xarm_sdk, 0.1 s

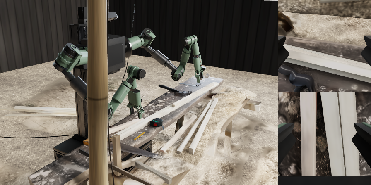R 279 -93 70, -3 20 -98, 97 -24 -8, 65. L 462 528 175, 19 10 -98, 13 -99 -8, 75. Camera 1229 -1488 845, -52 78 -34, 83 55 0
right.set_servo_cartesian([279.3, -92.9, 69.6, -175.5, -10.8, 75.5])
right.set_gripper_position(737)
left.set_servo_cartesian([461.6, 528.3, 175.5, -175.4, -11.5, 6.4])
left.set_gripper_position(850)

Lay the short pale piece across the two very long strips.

right.set_servo_cartesian([249.0, -114.0, 61.9, -177.9, -7.8, 74.4])
right.set_gripper_position(743)
left.set_servo_cartesian([461.6, 528.4, 175.5, -175.4, -11.5, 6.4])
